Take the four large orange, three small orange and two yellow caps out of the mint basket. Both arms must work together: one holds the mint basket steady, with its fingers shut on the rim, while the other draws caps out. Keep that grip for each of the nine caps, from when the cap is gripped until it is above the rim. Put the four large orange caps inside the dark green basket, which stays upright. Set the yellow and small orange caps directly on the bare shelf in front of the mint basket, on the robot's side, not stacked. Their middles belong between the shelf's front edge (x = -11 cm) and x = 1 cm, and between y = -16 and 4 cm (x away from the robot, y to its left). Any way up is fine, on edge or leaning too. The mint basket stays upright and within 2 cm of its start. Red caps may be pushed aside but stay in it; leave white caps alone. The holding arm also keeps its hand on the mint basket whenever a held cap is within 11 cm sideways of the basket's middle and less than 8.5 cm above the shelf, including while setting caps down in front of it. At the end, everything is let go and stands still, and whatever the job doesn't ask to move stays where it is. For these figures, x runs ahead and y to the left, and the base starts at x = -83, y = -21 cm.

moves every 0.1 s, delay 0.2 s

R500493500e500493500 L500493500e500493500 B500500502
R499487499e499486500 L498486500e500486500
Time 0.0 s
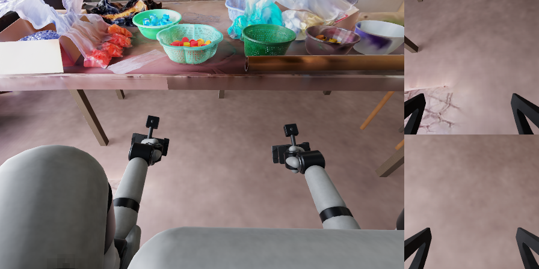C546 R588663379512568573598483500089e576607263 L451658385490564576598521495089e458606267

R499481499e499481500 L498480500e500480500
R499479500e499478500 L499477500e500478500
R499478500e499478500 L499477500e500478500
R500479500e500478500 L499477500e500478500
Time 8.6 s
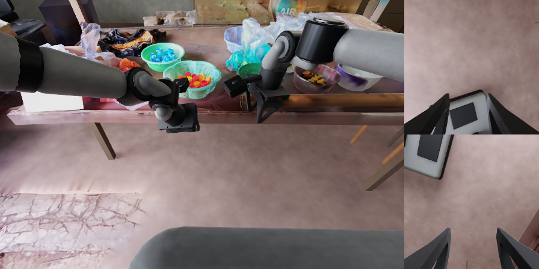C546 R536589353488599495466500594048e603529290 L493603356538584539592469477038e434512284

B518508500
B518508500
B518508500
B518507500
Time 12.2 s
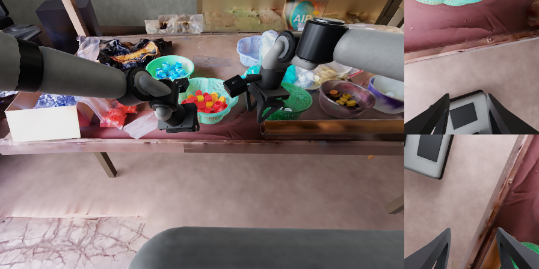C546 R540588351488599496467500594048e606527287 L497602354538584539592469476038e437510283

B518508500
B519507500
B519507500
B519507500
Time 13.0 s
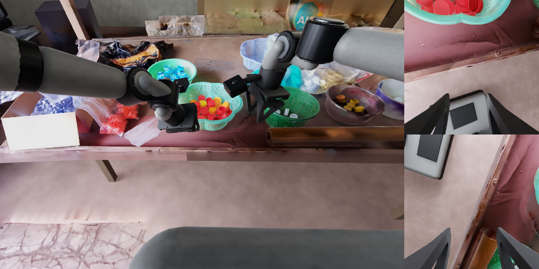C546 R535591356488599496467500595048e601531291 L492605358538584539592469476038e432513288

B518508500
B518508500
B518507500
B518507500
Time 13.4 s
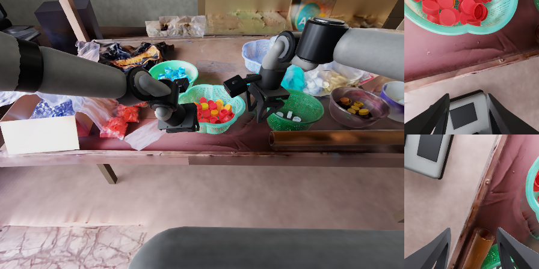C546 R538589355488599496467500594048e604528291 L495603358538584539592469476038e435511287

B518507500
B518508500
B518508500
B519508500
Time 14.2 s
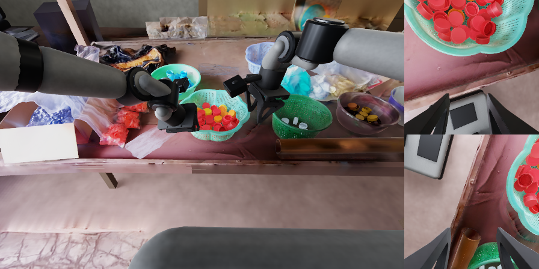C546 R538591352488599495466500594048e605531289 L495605354538584540592469477038e436513283

B518508500
B518508500
B518508500
B518508500
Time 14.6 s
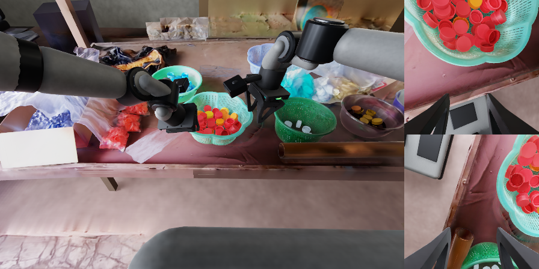C546 R538591353488599496468500595048e603530287 L495605356539584538592469475038e434513286

B518507500
B518507500
B518507500
B518508500
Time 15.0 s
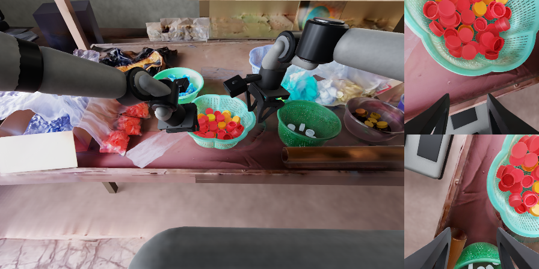C546 R540589350488599496467500594048e606528286 L497603352538584539592469476038e437511281

B518508500
B518508500
B519508500
B519508500
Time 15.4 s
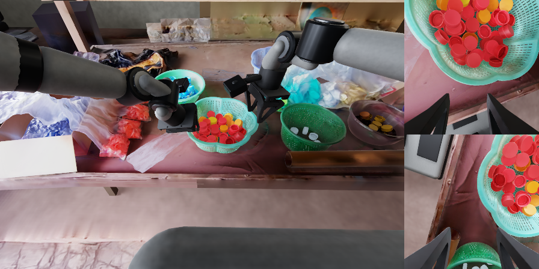C546 R539591354488599496467500594048e606531290 L496605357538584539592469476038e437514286

B519508500
B518507500
B518507500
B518507500
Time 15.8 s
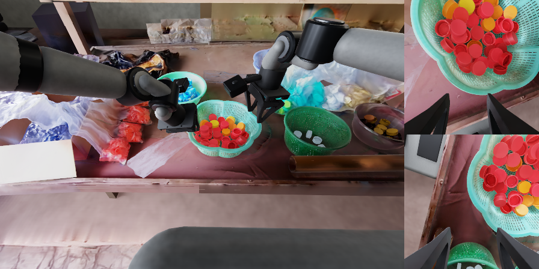C546 R534588353488599496468500595048e600528288 L492602356538584539592469475038e431511286

B518508500
B518508500
B518508500
B518508500
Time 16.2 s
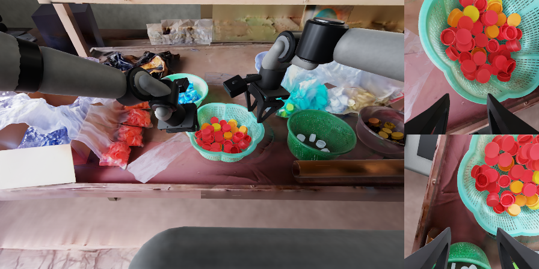C546 R536588353488599495466500594048e602528290 L493602356538584539592469477038e434511284

B518508500
B518507500
B518507500
B518507500
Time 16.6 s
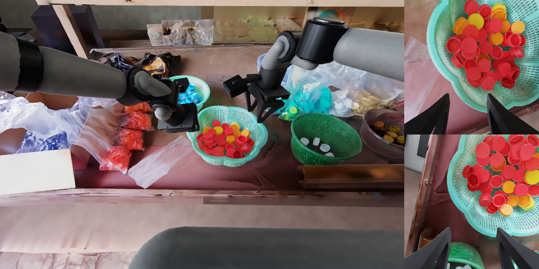C546 R536591353488599496467500594048e602530289 L493605356538584539592469476038e433513285

B518508500
B518508500
B518508500
B519508500
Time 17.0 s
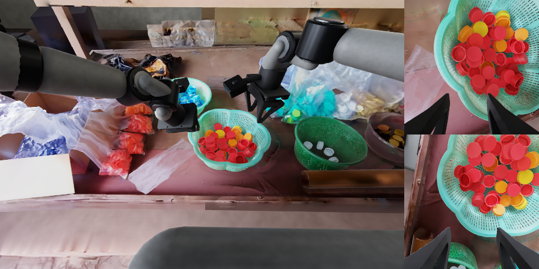C546 R536588355488599496468500595048e602528290 L493602358538584539592469475038e433511287

B519508500
B519508500
B518508500
B518507500
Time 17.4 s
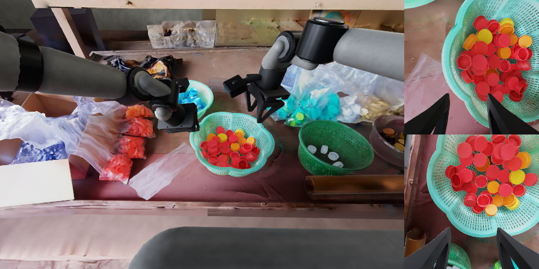C546 R536586353488599496467500594048e602525289 L493600356538584539592469476038e433508285

B518507500
B513506500
B509504500
B505503500
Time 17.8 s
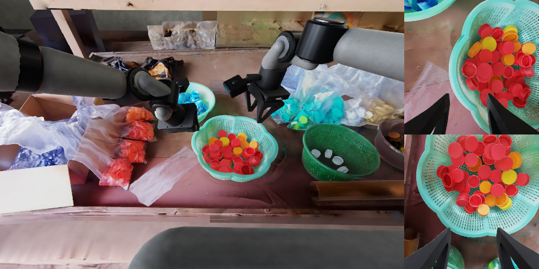C546 R535590353488599496467500594048e601530288 L492604355538584539592469476038e432513284

hold
hold
hold
hold
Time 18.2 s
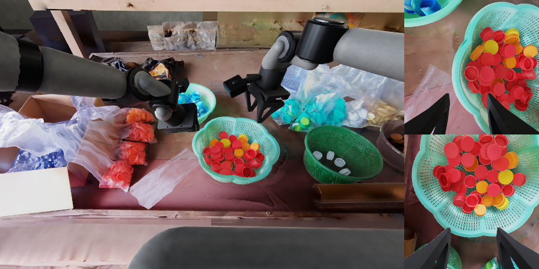C546 R536590355488599496467500594048e603530291 L494604357538584539592469476038e434513286

R506511505501500498500 L500509501
R513524510502499496500 L500519503501499500500
R515528512502499496500 L500523502
R514530510501499496495 L502523500
R513529512502498495495e494505505 L503520504
R512527510502498495500e494504505 L504517505
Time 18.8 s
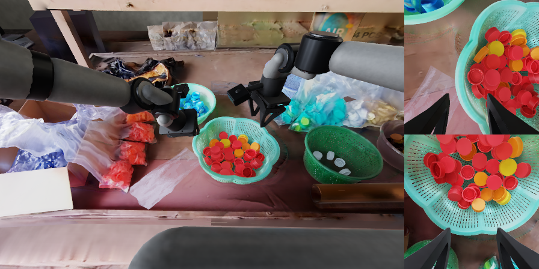C546 R541598358492600497466500594047e603532291 L493610358537583541593469478038e435516288

R509525508502499496500 L506515505
R506522509502499498500 L507512506
R505521506501499498500 L506511504
R504518502 L505507503
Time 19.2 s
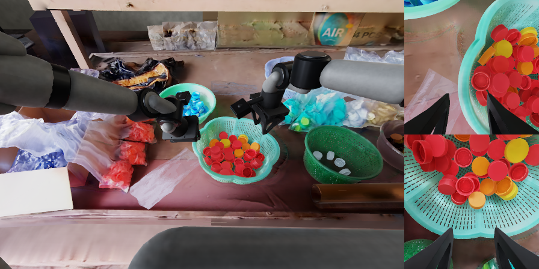C546 R546609362498600499464500593043e601535293 L494617360537584540593470478038e437520292

R501514501 L504504504e507499505
R500511502 L503503504e507498504
R500511501 L503503502
R501510500 L503501502
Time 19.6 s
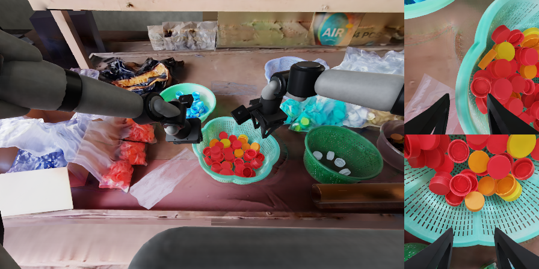C546 R547615363499600500464500593043e600539294 L496620361537584540592470477038e439523294

R501509501 L502501502
R501508501 L502501502
R500508501501499499500 L502502501
R500507500 L502502500
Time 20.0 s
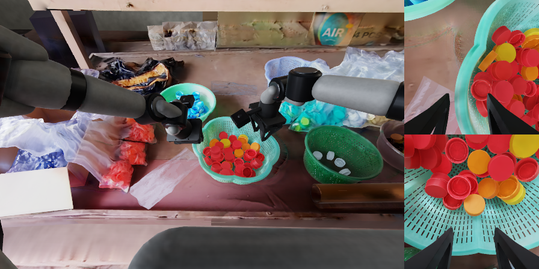C546 R547618363499600500464500593043e600540294 L496621362537584541593470477038e440523295

R500504500 L502501500500499499495
R500502501 L501500501501499499495
L501500500500500500492
L501500499500500500492
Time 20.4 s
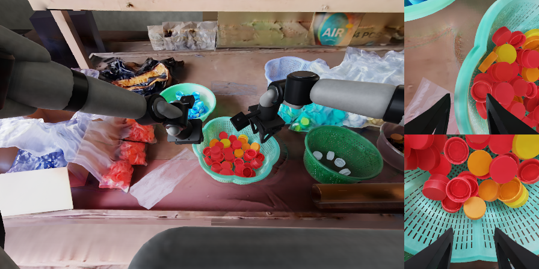C546 R547620363499600500464500593043e599541294 L497622363537583541593470477035e440523295

L501500499500500500492
L500500499500500500492
L500500499500500500492
L500499500500500500492
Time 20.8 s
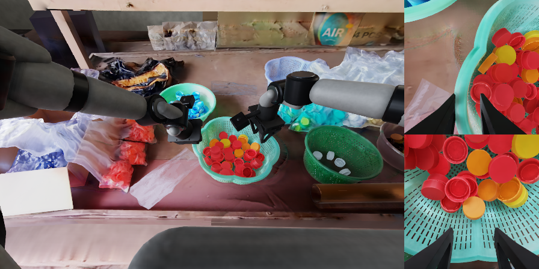C546 R547621363499600500464500593043e599541294 L497622363537583541593470477022e440523295

L500499500500500500493
L499499500500500500495
L499499500500500500495
L500499500500500500495
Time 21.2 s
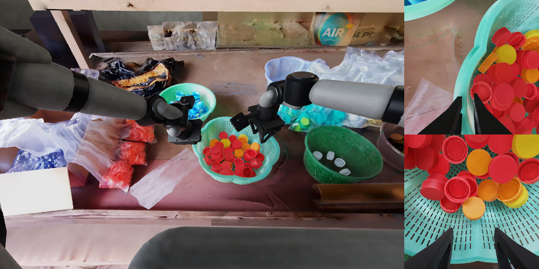C546 R547621363500600500463499593043e599542294 L497622363537583541593470477009e440524295

hold
hold
hold
hold
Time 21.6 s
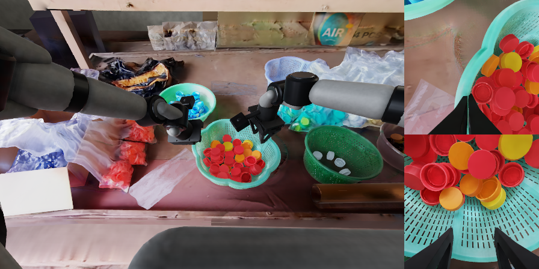C546 R547621363500600500463499593043e599542294 L497622362537583541593470477001e440524295

hold
hold
hold
hold
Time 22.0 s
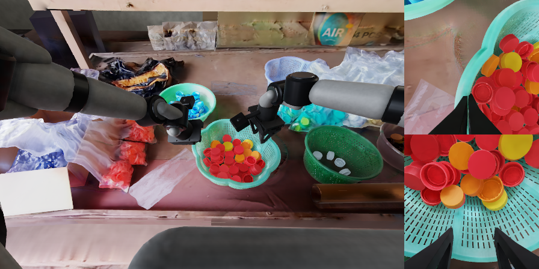C546 R547621363500600500463499593043e599542294 L497622362537583541593470477001e440524295

L500499500500498500500
L499499500500495500500
L499499499500494500500
L500499498499494500500
L500499498499494500500
L499500498499494500500
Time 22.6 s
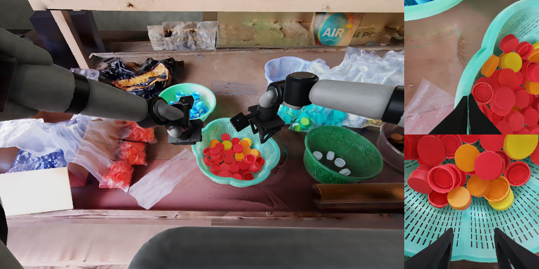C546 R547621363500600500463499593043e599542294 L497622363535583544594470482001e440524295

L499500498500496500500
hold
hold
hold
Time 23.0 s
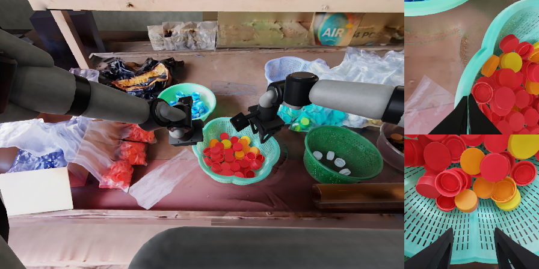C546 R547621363500600500463499593043e599542294 L497622362532583545595470487001e440524295

hold
R498508493500496500495
R496518486500493499495
R496524487499495499500
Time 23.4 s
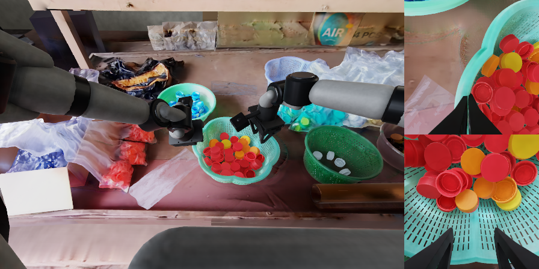C546 R547621363500600501463499593042e599542294 L496622362532583546595470488001e440524295

R496522494
R498517501
R499516501
R499510500
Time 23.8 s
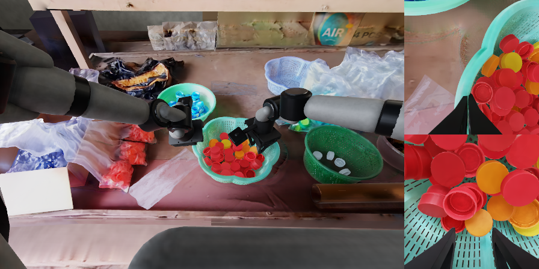C546 R546631359501600500457500590038e599546294 L496622362532583546595470488001e440524295

R498504499
R500500500500500501495
R501499501500500500495
R501499500500500500492
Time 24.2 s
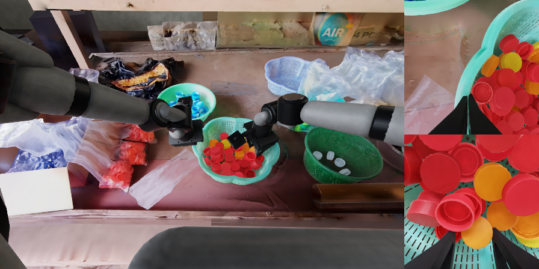C546 R546634360500600500457500590037e598548295 L496622362532583546595470488001e440524295

R502498501500501500492
R501498501500501500492
R500499500500500500492
R501499500500500500495
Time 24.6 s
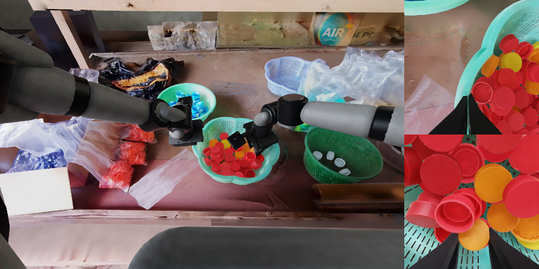C546 R546635360500600500457500590029e598548295 L496622362532583546595470488001e440524295

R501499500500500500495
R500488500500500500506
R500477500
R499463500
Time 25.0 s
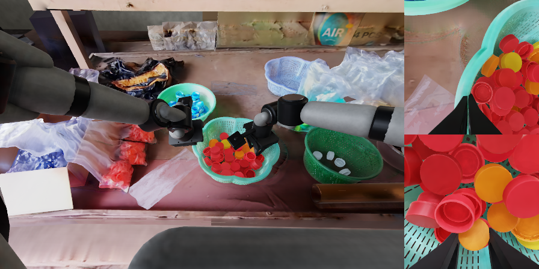C546 R546635360500600500457500590029e598547294 L496622362532583546595470488001e440525295

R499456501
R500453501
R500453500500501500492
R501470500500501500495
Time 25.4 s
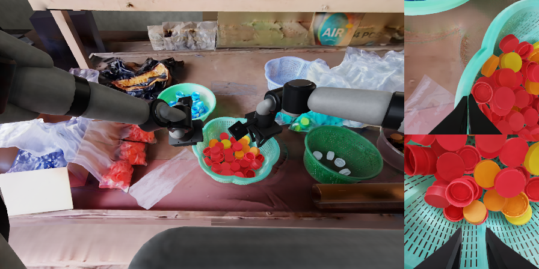C546 R545622360500600500456500590025e600542294 L496622362532583546595470488001e440525295

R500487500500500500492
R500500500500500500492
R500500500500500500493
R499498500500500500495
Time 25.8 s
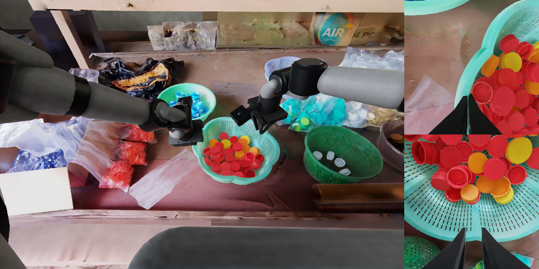C546 R546612361501600502457498590014e601536293 L496622362532583546595470488001e440525295

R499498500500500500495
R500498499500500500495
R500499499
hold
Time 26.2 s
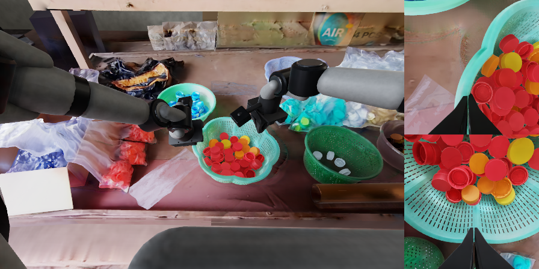C546 R546612361501600502457498590001e601536293 L496622362532583546595470488001e440525295

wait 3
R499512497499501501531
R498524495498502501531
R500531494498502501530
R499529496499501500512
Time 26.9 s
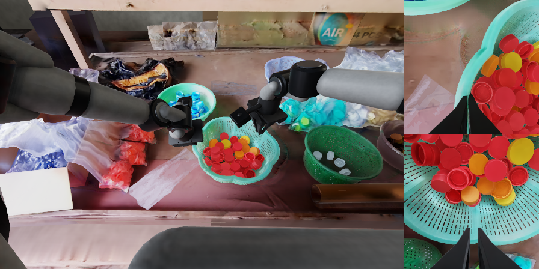C546 R546614361500600502458498591017e601537293 L496622362532583546595470488001e440525295

R499524500500500500505
R499521501
R500514501
R499512500
